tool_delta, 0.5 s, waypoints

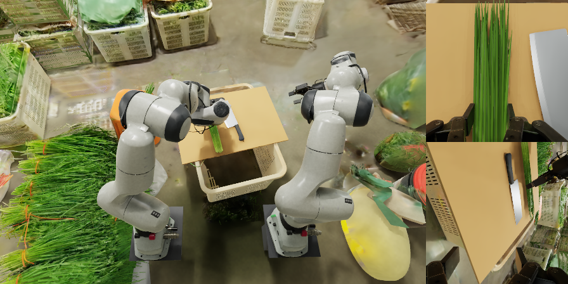R 434 1076 826, -82 57 6, -57 -82 5, 76. L -1 1175 738, -10 91 40, 97 0 23, 45. Camera 1205, 0 89 46, 100 0 0

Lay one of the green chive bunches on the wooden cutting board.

R500500500 L502497501500500500460
